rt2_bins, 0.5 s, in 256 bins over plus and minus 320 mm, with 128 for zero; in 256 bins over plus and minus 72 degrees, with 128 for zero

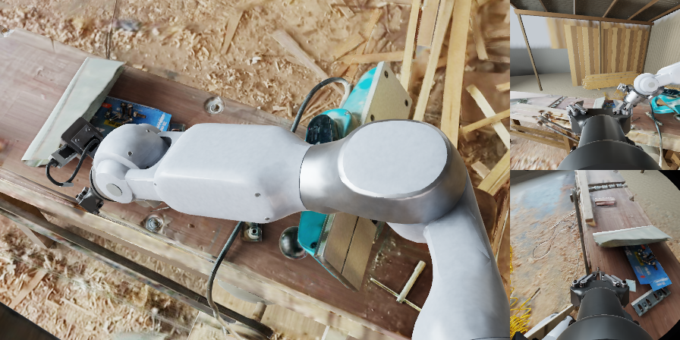R 564 208 10, 30 39 -87, 79 -61 0, 10. L 420 330 258, 93 -26 -25, -26 -96 0, 90. Camera 121 -26 941, 44 -4 -90, -10 -100 0

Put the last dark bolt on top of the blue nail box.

0 133 125 139 128 128 128 255 128 128 128 128 128 128 0
